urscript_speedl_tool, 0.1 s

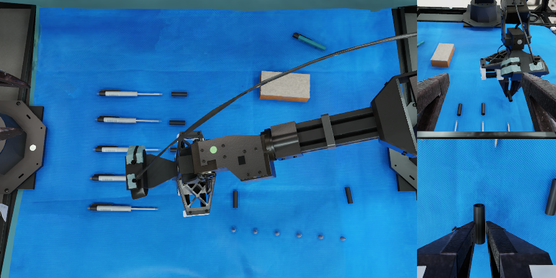R -35 731 93, -16 99 -3, -10 1 99, 8. L -266 479 163, 100 6 -2, -2 -4 -100, 63. Camera 769, 1 97 24, 100 -1 0

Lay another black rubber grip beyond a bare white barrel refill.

speedl(in_tool([0.018, 0.006, 0.076, -0.03, 0.00, 0.17]), a=5) # right
rq_move(255) # right
speedl(in_tool([0.000, 0.000, 0.000, 0.00, 0.00, 0.00]), a=5) # left
rq_move(0) # left
